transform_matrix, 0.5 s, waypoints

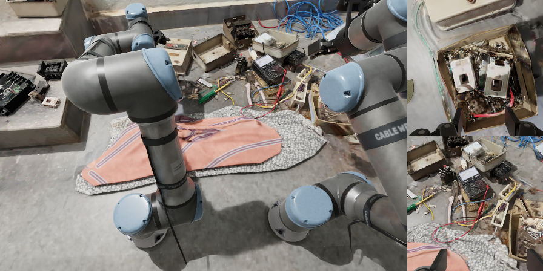R 374 -325 441, 52 -1 -85, -2 -100 0, 87. L 642 258 120, 1 0 -100, -51 -86 0, 52. Camera -162 40 942, 50 0 -87, -4 -100 -2
right matrix: 0.853 -0.016 0.521 0.374 -0.013 -1.000 -0.009 -0.325 0.521 0.001 -0.854 0.441; gripper: 0.087
left matrix: 0.861 -0.508 0.005 0.642 -0.508 -0.861 0.001 0.258 0.004 -0.004 -1.000 0.120; gripper: 0.052

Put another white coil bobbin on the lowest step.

right gripper: 0.088
left matrix: 0.771 -0.637 0.003 0.660 -0.637 -0.771 0.001 0.213 0.002 -0.002 -1.000 0.087
